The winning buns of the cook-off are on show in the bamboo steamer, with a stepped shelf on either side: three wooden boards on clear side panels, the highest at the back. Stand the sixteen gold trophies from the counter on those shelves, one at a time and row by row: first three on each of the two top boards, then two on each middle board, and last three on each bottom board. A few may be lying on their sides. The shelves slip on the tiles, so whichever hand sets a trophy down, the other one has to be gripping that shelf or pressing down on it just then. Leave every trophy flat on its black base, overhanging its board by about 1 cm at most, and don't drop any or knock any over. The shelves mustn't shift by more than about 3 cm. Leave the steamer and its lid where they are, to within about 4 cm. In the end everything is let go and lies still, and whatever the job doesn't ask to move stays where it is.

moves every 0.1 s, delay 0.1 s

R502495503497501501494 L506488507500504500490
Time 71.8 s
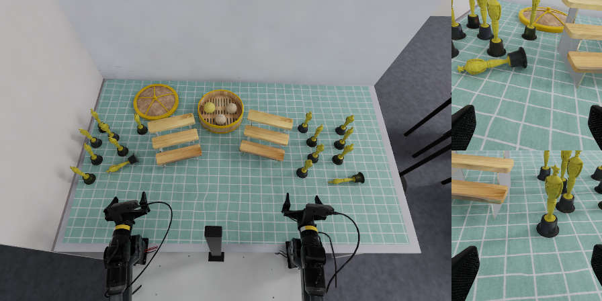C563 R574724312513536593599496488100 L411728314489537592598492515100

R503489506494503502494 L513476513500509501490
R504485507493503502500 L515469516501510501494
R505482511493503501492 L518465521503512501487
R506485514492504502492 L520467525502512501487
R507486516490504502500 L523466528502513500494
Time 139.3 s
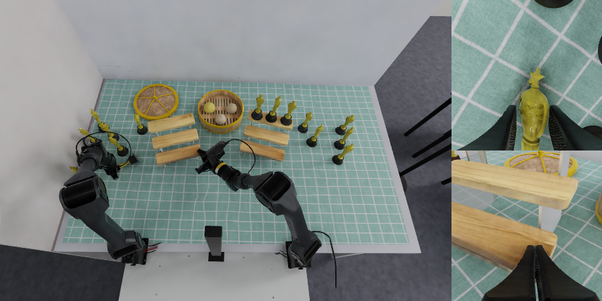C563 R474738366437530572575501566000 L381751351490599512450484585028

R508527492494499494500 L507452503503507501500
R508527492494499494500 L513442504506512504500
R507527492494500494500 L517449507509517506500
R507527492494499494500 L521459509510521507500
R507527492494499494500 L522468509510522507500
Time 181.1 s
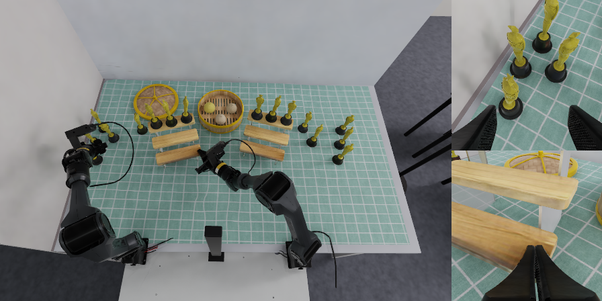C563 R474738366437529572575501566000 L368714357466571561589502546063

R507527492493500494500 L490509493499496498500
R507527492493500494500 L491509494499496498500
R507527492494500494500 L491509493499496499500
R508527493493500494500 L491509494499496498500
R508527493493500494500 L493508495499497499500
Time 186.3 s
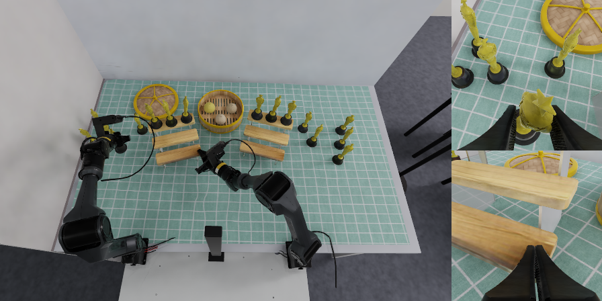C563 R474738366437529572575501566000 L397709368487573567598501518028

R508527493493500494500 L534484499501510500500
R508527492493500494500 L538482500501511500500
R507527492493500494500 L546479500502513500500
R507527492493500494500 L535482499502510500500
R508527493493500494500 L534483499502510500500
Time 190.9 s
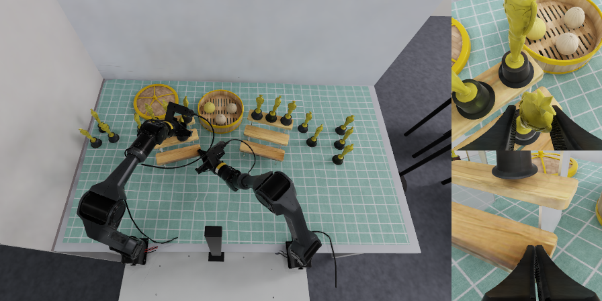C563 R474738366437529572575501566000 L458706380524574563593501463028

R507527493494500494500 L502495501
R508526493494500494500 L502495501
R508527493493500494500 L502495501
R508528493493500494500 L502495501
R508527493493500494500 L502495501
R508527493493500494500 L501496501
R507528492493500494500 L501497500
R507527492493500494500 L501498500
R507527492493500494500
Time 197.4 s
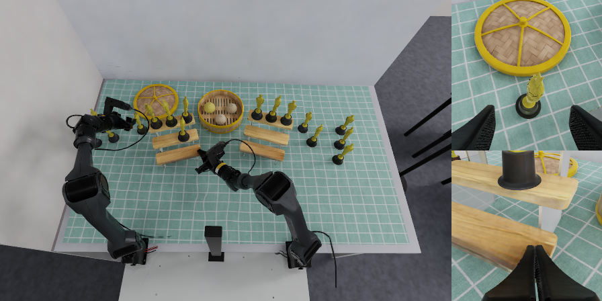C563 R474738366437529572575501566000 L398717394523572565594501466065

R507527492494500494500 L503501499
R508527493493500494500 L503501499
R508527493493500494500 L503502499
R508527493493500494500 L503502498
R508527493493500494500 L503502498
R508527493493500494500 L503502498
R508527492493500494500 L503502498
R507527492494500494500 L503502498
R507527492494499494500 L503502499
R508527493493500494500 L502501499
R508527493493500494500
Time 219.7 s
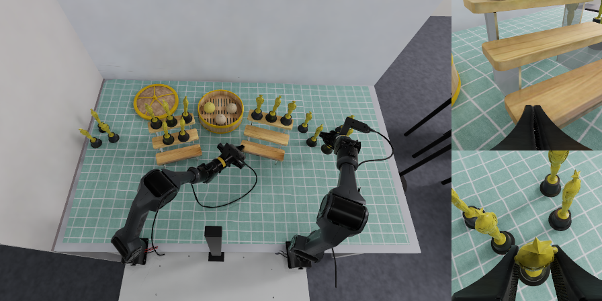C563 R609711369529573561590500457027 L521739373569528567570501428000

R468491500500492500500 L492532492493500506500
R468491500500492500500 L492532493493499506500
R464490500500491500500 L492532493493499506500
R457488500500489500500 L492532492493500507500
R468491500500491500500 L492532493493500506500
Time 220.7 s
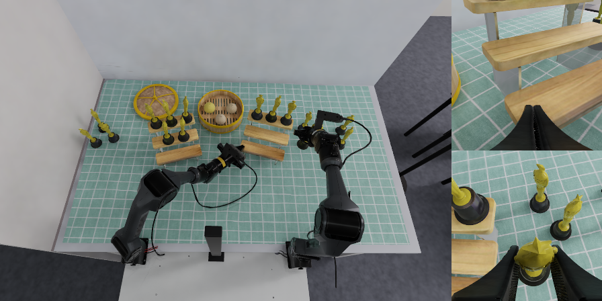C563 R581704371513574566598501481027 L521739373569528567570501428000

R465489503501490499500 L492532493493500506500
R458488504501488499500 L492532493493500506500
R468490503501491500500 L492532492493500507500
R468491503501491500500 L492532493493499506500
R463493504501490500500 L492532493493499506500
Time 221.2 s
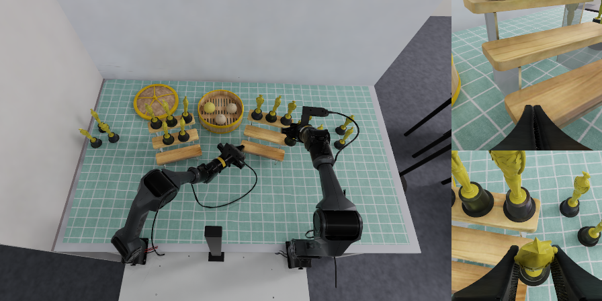C563 R570701373506574567600501491027 L521739373569528567570501428000

R456493505501488500500 L492532492493500507500
R466497504500491500500 L492532493493500506500
R467500503500491499500 L492532493493500506500
R462501504500490499500 L492532492493500506500
R456500505500489500500 L492532493493499506500
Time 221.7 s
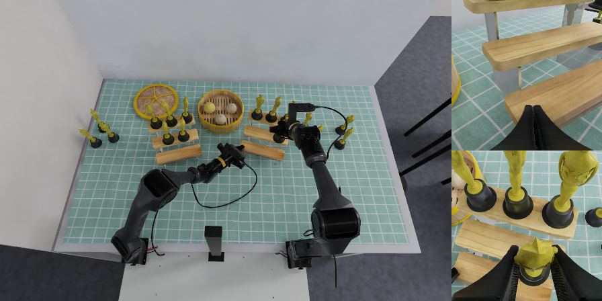C563 R553698375495573568600501506027 L521739373569528567570501428000

R468500503500492500500 L492532493493499506500
R472503507500493500500 L492532493493500507500
R473506511499494499500 L492532493493500507500
R472507514500494499500 L492532492493500506500
R475506511500495500500 L492532492493500506500
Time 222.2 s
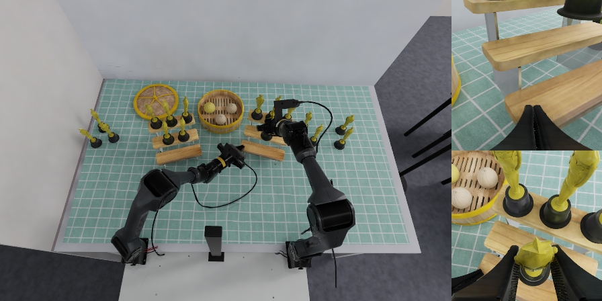C563 R543699379489573567599501515027 L521739373569528567570501428000

R485507511500497500500 L492532493493500506500
R491506512 L492532493493499506500
R495506513 L492532493493499506500
R496505512 L492532493493500507500
R496504511 L492532493493500507500
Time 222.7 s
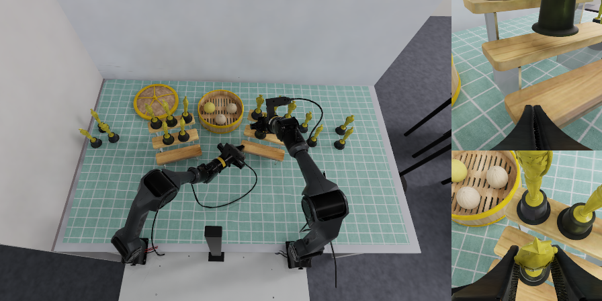C563 R539703383488575565599501517027 L521739373569528567570501428000

R496502511 L492532492493500507500
R497502512 L492532493493500506500
R497502512 L492532493493500506500
R498500509 L492532492493499506500
R498499507 L492532493493499506500
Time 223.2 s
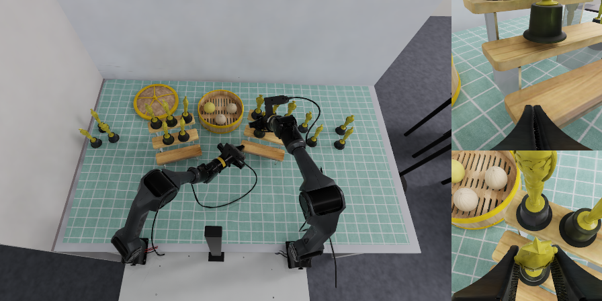C563 R539705385488575565599501517027 L521739373569528567570501428000

R498497505 L492532492493500507500
R498497505 L492532493493499507500
R498497505 L492532493493499506500
R498498504 L492532493493500506500
R498498504 L491532493493499506500
R498498504 L492532493493499506500
R498498504 L492532492493500507500
R499498504 L492532493493499506500
R498498504 L492532493493499506500
R499498503 L492532493493500506500
R499499503 L491532493493499506500
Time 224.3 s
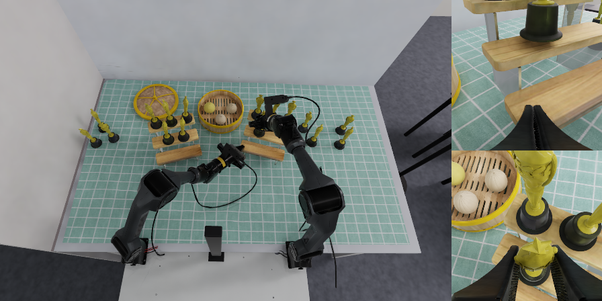C563 R539704386488574566599501517027 L521739373569528567570502428000

R499499503 L492532493493499506500
R499499503 L492532493493500507500
R499499503 L492532493493499506500
R499499503 L492532493493499506500
R499499502 L492532493493500507500
L491532493493499506500
L492532493493499506500
L492532493493500507500
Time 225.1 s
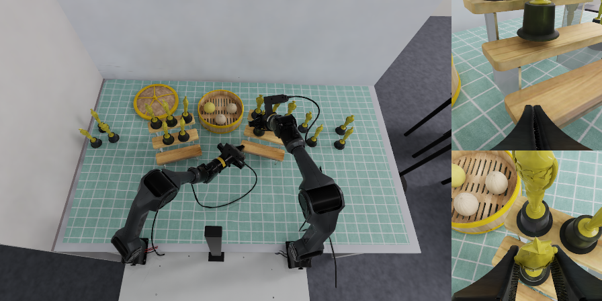C563 R538704387488573567598501517027 L521739373569528567570502428000

L492532493493499507500
R500502499 L492532493492499506500
R501505498 L492532493493500506500
R502507498 L491532493492499506500
R502509496 L492532493493499507500
R502509496500501500500 L492532493493500507500
R502507496 L492532493493500507500
R502504497 L492532493492499506500
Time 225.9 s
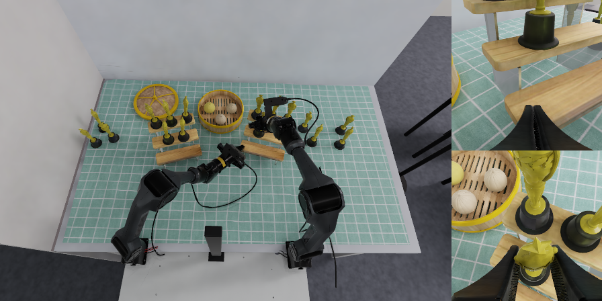C563 R539707387487573567598501517027 L521739373569528567570502428000

R502506496 L492532492493499506500
R500500500500500500500 L492532492493500507500
L492532493493500507500
L492532493493499506500
L492532493493499506500
R501501499500500500517 L492532493493500507500
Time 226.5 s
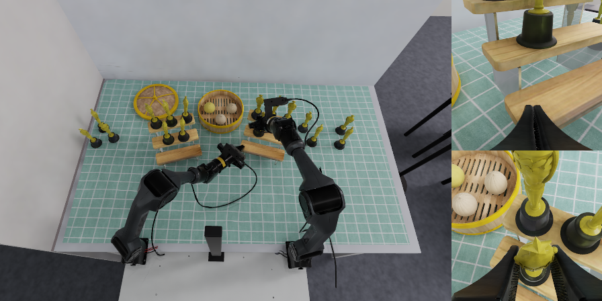C563 R539707387487572568598501517027 L521739373569528567570502428000

R501501499500500500517 L492532493493499506500
R500501499500500500510 L492532493493499506500
L492532493493500507500
L491532493493499506500
L492532493492499506500
R503493486 L492532493493500506500
R506485472 L492532493493499506500
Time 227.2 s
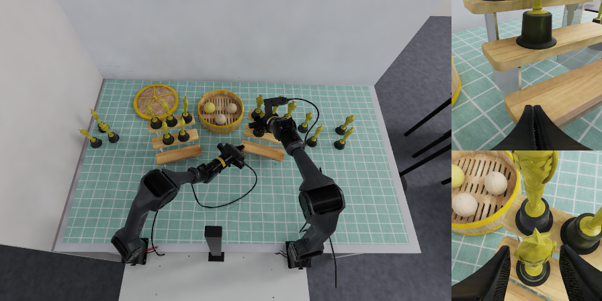C563 R539707386487572568598501517043 L521739373569528567570502428000

R518484469499503500507 L492532492493500507500
R529487471499506500507 L492532492493500507500
R527495479498506500500 L492532493493499506500
R532505490498507499506 L492532492493500507500
R536510498498509499506 L492532493493500507500
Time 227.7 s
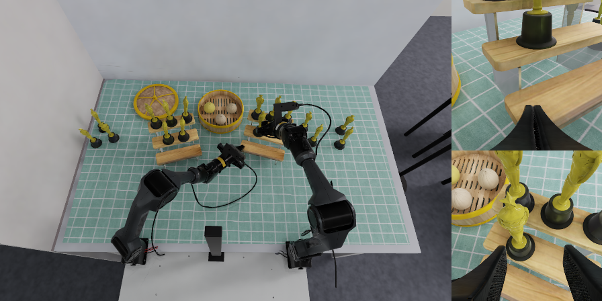C563 R547701377491571570599501512053 L521739373569528567570502428000

R542513502498511500500 L492532493493499506500
R531509503499508500500 L492532492493499506500
R532509503500508500505 L492532492493500507500
R535512503499509500505 L492532493493499506500
R541515503499511500500 L492532493492499506500
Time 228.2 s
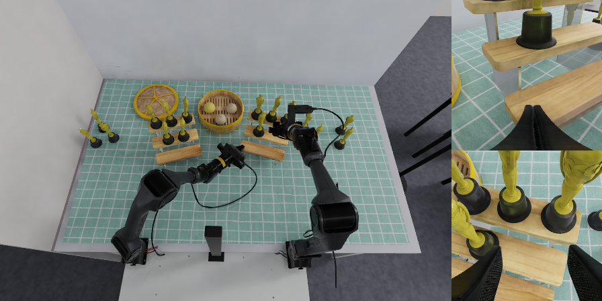C563 R564705378501572569600501497060 L521739373569528567570502428000

R531512502499508500500 L492532493493499506500
R531513501499508500500 L491532494493499506500
R535513501499509500500 L491532493493499507500
R541515501499511500500 L491532493493499506500
R531513500499508500500 L492532493493499506500
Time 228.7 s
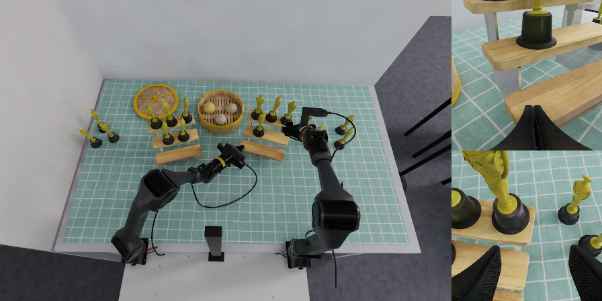C563 R577709378509572569599501486060 L521739373569528567570502428000

R531513500499508500506 L491532494492499506500
R534513500499509500506 L491532493492499506500
R537514500498509500500 L491532493492499506500
R532513499498508500500 L492532493493500507500
R527511499499506499500 L492532493493500507500
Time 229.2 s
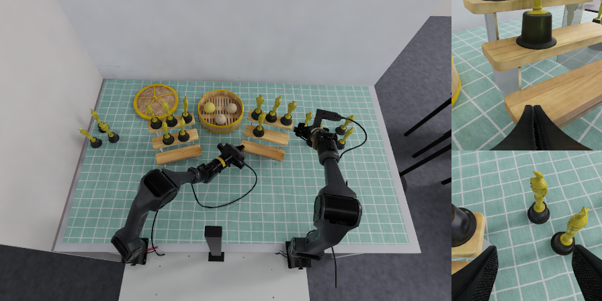C563 R591713378518573566596501473065 L521739373569528567570502428000

R522508500499505499500 L492532493493500507500
R519507500499504499500 L492532492493499507500
R516507499499504499500 L492532493493499506500
R513505500500503500500 L492532493493500506500
R512504500500503500500 L492532493492499506500
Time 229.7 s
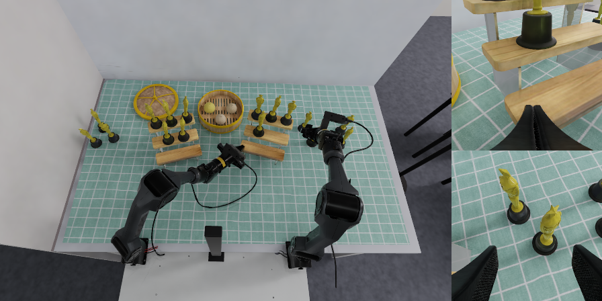C563 R597715378522573565595501467065 L521739373569528567570502428000

R511504500 L492532492493500507500
R510505500499502499500 L492532492493500507500
R509504500 L492532493493499507500
R507502500500502500500 L492532492493500507500
R505501501 L492532493493500506500
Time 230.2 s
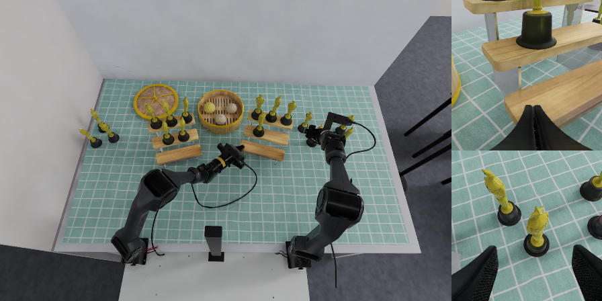C563 R601717377523573564594501465065 L521739373569528567570502428000

R503501501 L492532493492499506500
R502501501 L492532492493500507500
R502500501 L492532492493500507500
R502500500 L492532493493499507500
R502500500 L492532492493500507500
R502500501 L492532493493500506500
R502500501 L492532493492499506500
R502500500 L492532492493500507500
R502500500 L492532492493500507500
L492532493493499507500
R502500500 L492532492493500507500
L492532493493500506500
L492532493492499506500
L492532492493500507500
L492532492493500507500
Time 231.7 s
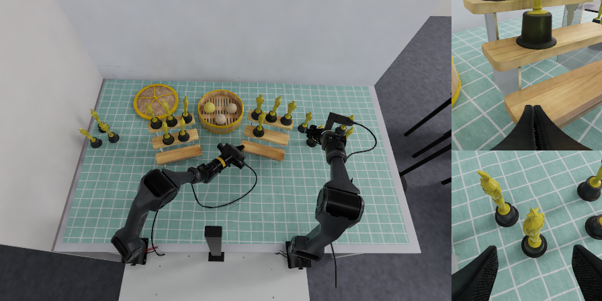C563 R602717377524573564593501464065 L521739373569528567570502428000

L492532493493499507500
L492532492493500507500
R503512509 L492535492493500506500
R506523518 L491538492492499506500
R508530524 L492538492493500507500
R508531525 L491537492492500507500
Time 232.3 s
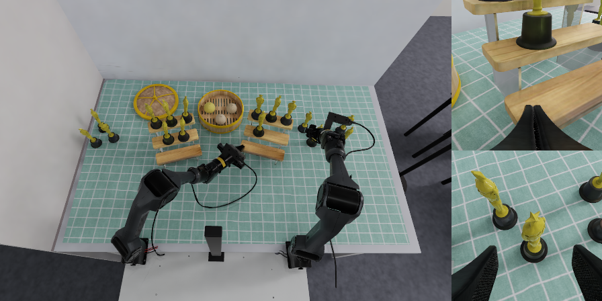C563 R603723382524574563593500464065 L521739373569527567570502428000

R508525523501500500494 L491538491492500507500
R507521522501500500494 L491538491492499507500
R505512515501500500488 L491538492492499507500
R502505508501500500488 L491538491492500508500
R500500503501500500488 L491538492491499508500
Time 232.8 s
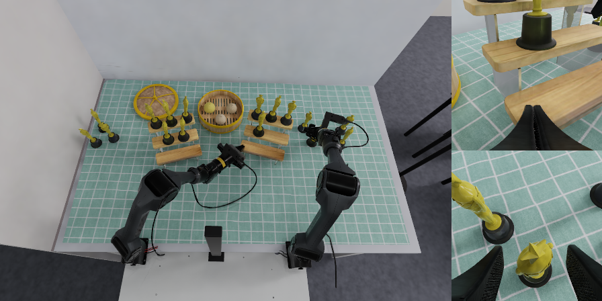C563 R606732389524574563593500464050 L521739373569526568570502428000

R500498502501500500488 L491538492491499508500
R500499501501500500488 L491538492492500508500
R500499501501500500488 L490537492492499507500
R500499501500500500488 L491536492492499507500
R500500501500500500488 L491538492491500508500
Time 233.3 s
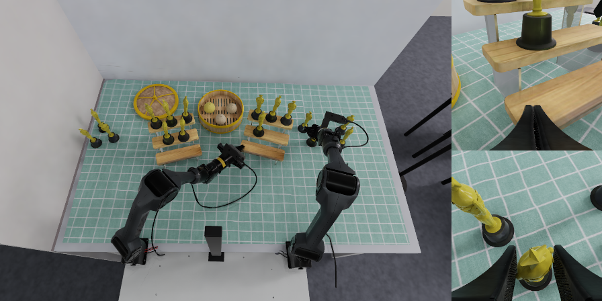C563 R606732389524573564593501464028 L521739373569526568570502428000

R499501500500500500488 L490538492491499508500
R499501500500500500494 L491538492491499507500
R498486499500500500494 L492537491492500507500
R496471497500499500494 L491537492492500507500
R496471497500499500504 L491538492492499508500
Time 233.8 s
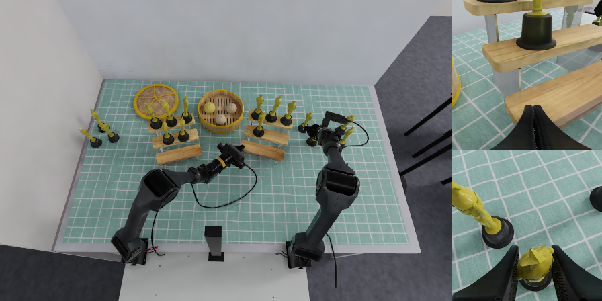C563 R606730390524574563593500464027 L521739373569526568570502428000

R489466492500498500500 L491538491491499508500
R481465487500497500500 L491538491491500508500
R476464484499496501500 L490538492491499507500
R470467480500495501500 L491537492492499507500
R466472477499494501500 L491537492492500507500
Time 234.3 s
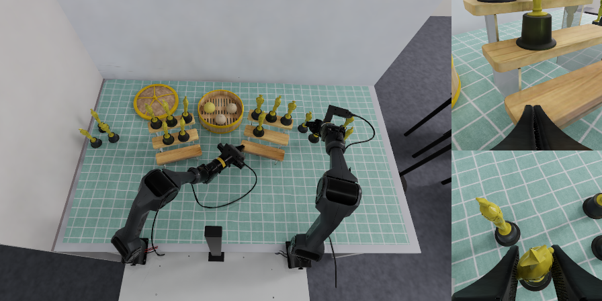C563 R602716386523572565594500466027 L521739373569526568570502428000

R465475475499494501500 L491538492492500508500
R462479475498493501500 L491538492491499508500
R461481475498492501500 L491538491491499508500
R461483475499492501500 L491538491492500508500
R458485478499491501500 L491537492492499507500
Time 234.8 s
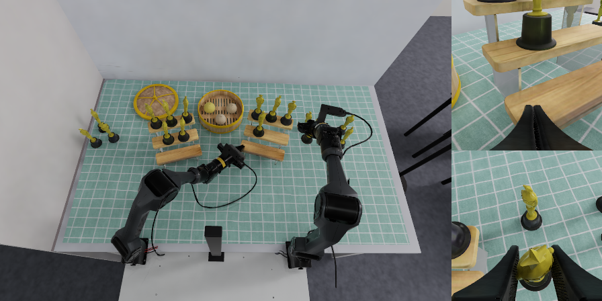C563 R588706378517572567597500475027 L521739373569526568570502428000

R455487482499489501500 L491537492492499507500
R454489484498489501500 L491538492491499508500
R454491487498488501500 L490538492491499508500
R453493489498488501500 L490538492491499507500
R453494491499488501500 L490537493492499507500
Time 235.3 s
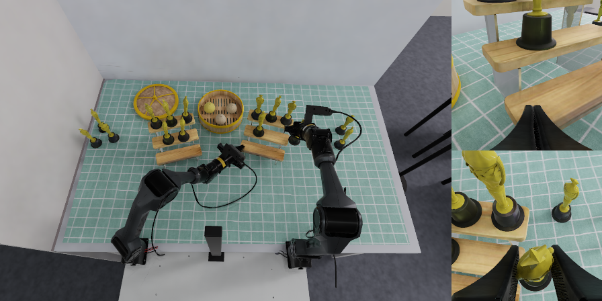C563 R571701375507573568599500490027 L521739373569526568570502428000

R455495498499489501500 L491537492492499507500
R460496503500490501500 L491538492492500508500
R467499506500492501500 L491538492491499508500
R475503505499494501500 L490538492491499507500
R484506507499496501500 L491538492492499508500
